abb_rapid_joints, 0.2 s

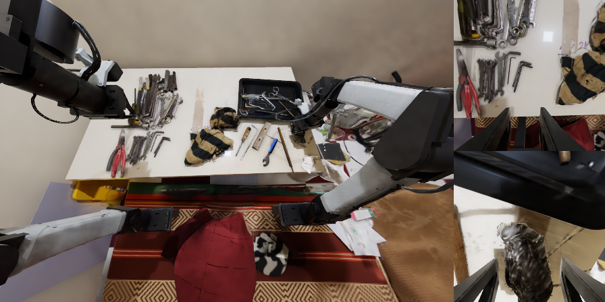R joints -7 112 79 -55 0 -20, 364 -363 37, 3 -1 -100, 23 -97 2, 60. L joints -10 84 97 -83 -3 -9, 296 277 264, 33 0 -94, -1 -100 0, 30. Camera 55 4 562, 37 -3 -93, -3 -100 1
T_ROB_R: MoveAbsJ [-6.5,112.5,79.3,-55.0,0.3,-20.0], vmax, fine, tool0;
T_ROB_R: g_MoveTo 60.2;
T_ROB_L: MoveAbsJ [-10.2,84.3,96.5,-83.3,-3.3,-9.2], vmax, fine, tool0;
T_ROB_L: g_MoveTo 29.7;

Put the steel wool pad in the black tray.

T_ROB_R: MoveAbsJ [-6.5,114.8,78.3,-54.3,0.0,-19.0], vmax, fine, tool0;
T_ROB_R: g_MoveTo 57.0;
T_ROB_L: g_MoveTo 30.0;
